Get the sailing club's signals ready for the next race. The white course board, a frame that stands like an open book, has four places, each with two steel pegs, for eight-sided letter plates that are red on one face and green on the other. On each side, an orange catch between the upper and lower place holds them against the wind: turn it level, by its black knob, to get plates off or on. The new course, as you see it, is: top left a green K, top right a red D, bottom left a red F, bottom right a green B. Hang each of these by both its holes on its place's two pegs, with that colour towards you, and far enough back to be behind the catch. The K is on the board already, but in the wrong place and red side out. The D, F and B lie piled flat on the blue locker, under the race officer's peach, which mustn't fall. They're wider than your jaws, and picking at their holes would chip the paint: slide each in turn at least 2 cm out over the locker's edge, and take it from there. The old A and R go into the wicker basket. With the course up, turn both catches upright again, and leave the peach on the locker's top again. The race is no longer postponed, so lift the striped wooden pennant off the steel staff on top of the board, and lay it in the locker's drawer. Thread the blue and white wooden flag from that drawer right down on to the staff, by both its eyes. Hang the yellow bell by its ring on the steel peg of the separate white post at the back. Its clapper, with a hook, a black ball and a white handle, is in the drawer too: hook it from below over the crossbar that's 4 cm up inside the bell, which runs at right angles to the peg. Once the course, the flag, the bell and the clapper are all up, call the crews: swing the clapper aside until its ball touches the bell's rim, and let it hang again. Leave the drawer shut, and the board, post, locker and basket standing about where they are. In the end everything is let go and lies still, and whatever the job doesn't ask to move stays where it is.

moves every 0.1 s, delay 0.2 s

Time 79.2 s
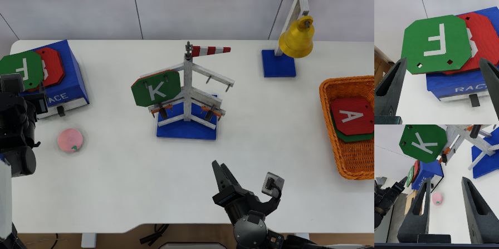C569 R522703305465519592553585502036 L403716360473538589596517522084

L483507489502523524484
L484506489504522524484
L486507490506520525484
L486507492507519525484
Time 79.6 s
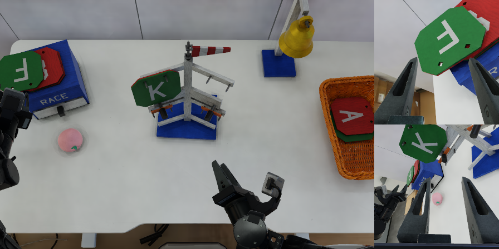C569 R522703305465519592553585502036 L397717356494529595582556488057

L485510494508517526484
L483510496510516527488
L482513499511513528494
L479515502511510528500
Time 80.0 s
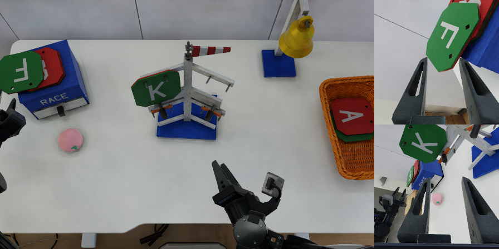C569 R522703305465519592553585502036 L393719354512520597548584477035

L481515507510506525500
L482515510509504522500
L491512517506502514500
L497509523503501508500
